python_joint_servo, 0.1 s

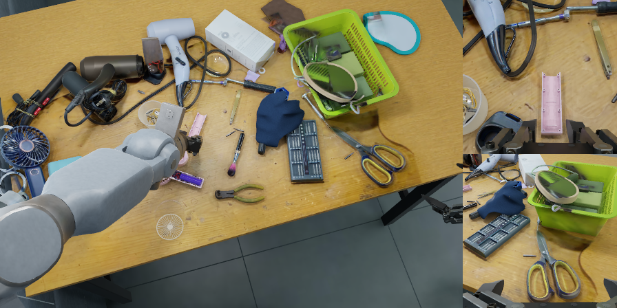R joints -128 51 109 122 51 -35 -51, 301 -454 145, 75 31 -58, 38 -93 0, 103. L joints 118 78 -63 -92 -141 14 -9, 598 -6 21, 43 -31 -85, -59 -81 0, 32. Camera 128 40 1065, 35 -11 -93, -29 -96 0
right.servo_j([-2.233, 0.887, 1.897, 2.122, 0.883, -0.602, -0.897])
right.gripper.move(0.103)
left.servo_j([2.060, 1.360, -1.101, -1.610, -2.464, 0.252, -0.158])
left.gripper.move(0.032)

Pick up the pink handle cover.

left.servo_j([2.099, 1.346, -1.137, -1.588, -2.433, 0.267, -0.182])
left.gripper.move(0.030)
